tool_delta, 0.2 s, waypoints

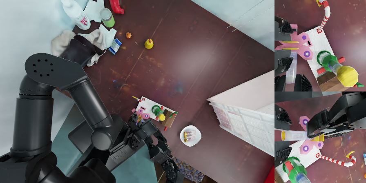R 61 660 -251, -37 80 46, 77 -1 64, 22. L 3 647 -191, 20 96 17, 64 0 -77, 18. Camera 778, 0 100 -5, 100 0 0

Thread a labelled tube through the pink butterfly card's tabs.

R503500503500500500489 L500500500500500500495
